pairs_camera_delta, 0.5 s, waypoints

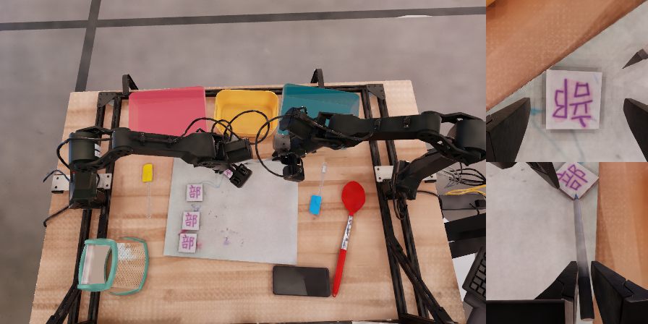R 98 -13 930, -55 29 78, -2 -94 33, 8. L -45 8 977, 20 10 97, 77 59 -22, 68. Camera 972, -2 -33 -94

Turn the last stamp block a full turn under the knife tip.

R: position x=-5 y=+1 z=+4 rotation rx=-0.1 ry=+0.1 rz=+0.2 grip=-8 | L: position x=+0 y=+5 z=+10 rotation rx=-0.2 ry=-0.1 rz=+0.5 grip=+1
